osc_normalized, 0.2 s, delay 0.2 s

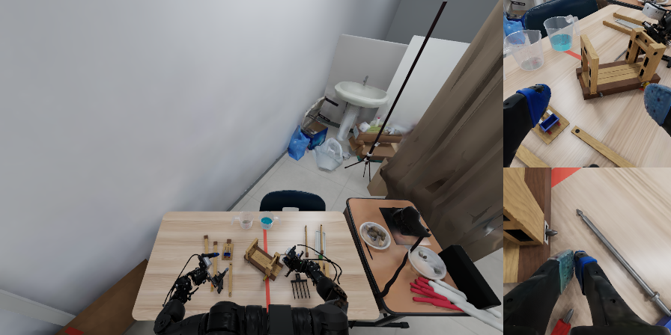R 363 -96 26, 48 60 -64, 78 -62 0, 0. L 281 219 186, 61 -77 -20, -78 -62 0, 79. Camera -109 75 1221, 70 2 -71, 3 -100 1

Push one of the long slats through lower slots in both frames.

[-0.003, -0.011, -0.003, -0.001, 0.004, -0.005, 1.00, 0.002, 0.002, 0.000, 0.004, -0.001, 0.001, -0.72]
